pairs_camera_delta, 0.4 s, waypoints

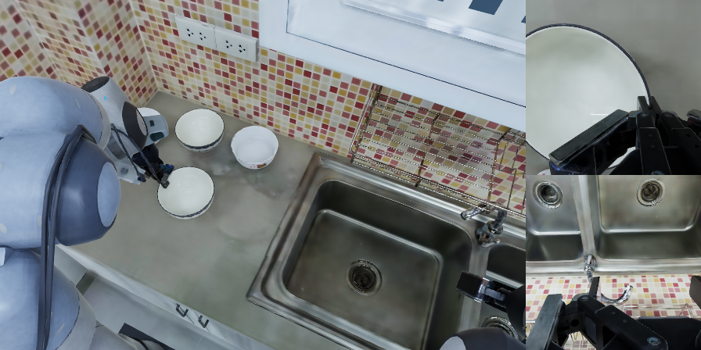R 366 188 570, 18 13 97, -91 -36 22, 88. L -273 22 1013, 21 61 77, -88 -22 41, 5. Camera 962, 0 -53 -85

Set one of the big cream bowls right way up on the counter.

L: position x=-105 y=+32 z=-38 rotation rx=+0.3 ry=+0.5 rz=-0.4 grip=-5
